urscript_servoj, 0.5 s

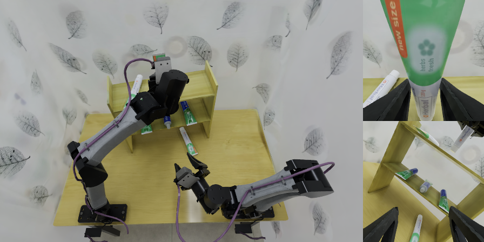R joints 96 61 19 49 66 -40, 124 -38 262, 86 50 4, 39 -73 57, 59. L joints -55 106 123 -42 -63 -22, 380 32 450, 96 18 -20, 18 -98 -2, 35. Camera -183 -42 959, 57 1 -82, -2 -100 -2
servoj([1.6768, 1.0725, 0.3321, 0.8506, 1.1507, -0.7027]) # right
rq_move(88) # right
servoj([-0.9632, 1.8552, 2.1419, -0.7333, -1.1079, -0.3853]) # left
rq_move(156) # left

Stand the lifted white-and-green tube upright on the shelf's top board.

rq_move(85) # right
servoj([-0.9673, 1.8136, 2.0128, -0.6435, -1.1149, -0.3743]) # left
rq_move(186) # left
